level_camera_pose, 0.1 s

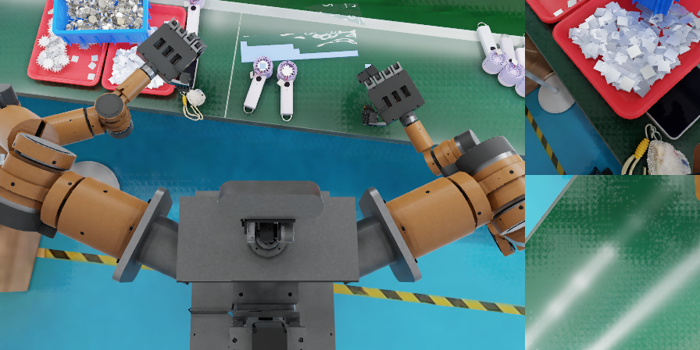R 365 1314 581, -2 97 22, -12 22 -97, 81, tips -96 -69 153, -125 -151 153, -101 -171 151, -37 -90 43, -19 -109 35. L -221 1243 649, -8 99 7, 8 -7 99, 63, tips -95 71 152, -112 136 153, -88 155 151, -37 90 42, -19 109 35. Camera 1358, 1 97 23, 100 -1 0
R591828395498597522488522403081t500500500i500500500m500500500r500500500l500500500 L445811412492599507508493599063t500500500i500500500m500500500r500500500l500500500

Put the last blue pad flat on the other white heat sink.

R592829402498597525489524404080i499499500r500500499 L445811412492599507508493599062t501501499
